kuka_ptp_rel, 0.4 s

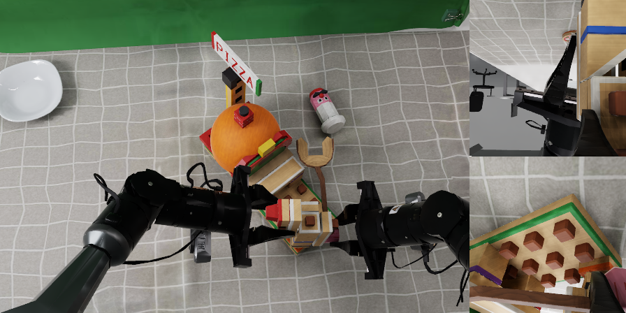R joints 10 92 -51 41 43 71, 302 -141 71, 17 48 -86, -98 3 -17, 26. L joints -26 108 -72 -74 58 -67, 307 -46 146, -6 -88 -48, 100 -7 1, 31. Camera 94 41 929, 38 -3 -92, -7 -100 0

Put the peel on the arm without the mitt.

R: PTP_REL {A1 0.01, A2 -0.01, A3 0.03, A4 0.05, A5 -0.01, A6 0.02}
R: GRIP(12.2)
L: PTP_REL {A1 -0.07, A2 -0.02, A3 0.01, A4 -0.02, A5 -0.06, A6 -0.02}
L: GRIP(17.5)
